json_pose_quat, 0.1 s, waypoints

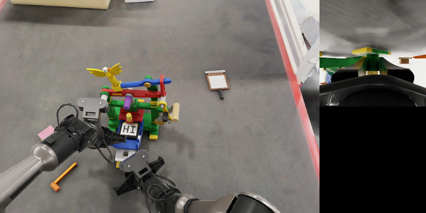R 328 74 27, 64 54 -54, -64 77 0, 22. L 375 149 103, 41 -2 -91, 8 100 1, 16. Camera 22 -23 795, 56 0 -83, 1 -100 0
{"right": {"position": [0.328, 0.074, 0.027], "rotation": [0.450, -0.299, 0.825, 0.165], "gripper": 0.022}, "left": {"position": [0.375, 0.149, 0.103], "rotation": [0.213, 0.042, 0.976, -0.004], "gripper": 0.016}}

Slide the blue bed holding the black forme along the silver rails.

{"right": {"position": [0.327, 0.073, 0.027], "rotation": [0.446, -0.303, 0.825, 0.168], "gripper": 0.000}, "left": {"position": [0.375, 0.150, 0.102], "rotation": [0.215, 0.042, 0.976, -0.002], "gripper": 0.000}}
